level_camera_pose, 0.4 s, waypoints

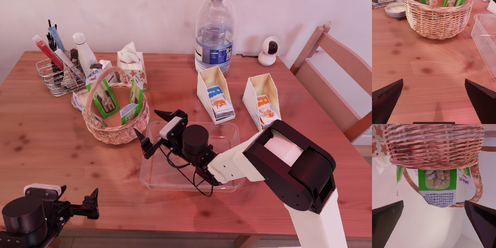R -112 550 413, -78 2 63, -63 -1 -78, 84. L -278 604 229, 12 57 82, 99 -6 -11, 88. Camera 696, 0 80 59, 100 0 0
R472638353422502563437499422084 L431651307512557582599494489088

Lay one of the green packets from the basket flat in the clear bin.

R461637363423502563437499423084
